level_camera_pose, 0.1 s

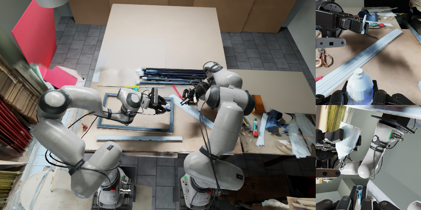R 187 978 578, -75 -9 -65, 59 34 -73, 12. L 99 1041 575, 88 47 -1, -2 0 -100, 37. Camera 1169, 2 87 50, 100 -3 0
R547745395425491435559534427012 L525760394588547499498500400037

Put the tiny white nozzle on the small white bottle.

R545742397418487444552522418000 L525760394588547499498500400000
